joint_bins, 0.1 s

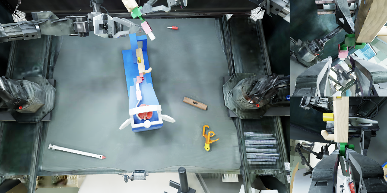R joints -39 -10 9 66 50 -16, 146 -25 393, -16 94 -31, 58 -17 -80, 8. L joints 31 -1 31 50 -55 -96, 126 -9 338, -14 -98 17, -57 22 79, 32. Camera -198 -18 812, 25 -1 -97, -2 -100 1

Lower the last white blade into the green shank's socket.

128 128 128 128 128 128 0 136 118 137 134 131 115 188
